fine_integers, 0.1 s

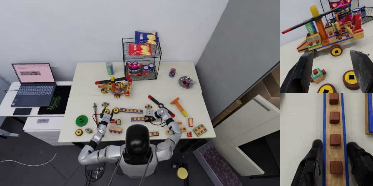R 313 -67 20, -2 70 -71, 100 3 0, 31. L 333 216 154, 98 -19 -3, -19 -93 -31, 49. Camera -157 8 1169, 53 -2 -85, -1 -100 2
31286,-6742,1993,-17302,-17872,-7168,3102,33302,21628,15449,-21192,5559,-21294,4933

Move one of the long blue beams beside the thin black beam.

31288,-6739,1992,-17305,-17870,-7165,0,33307,21650,15445,-21178,5581,-21298,5041
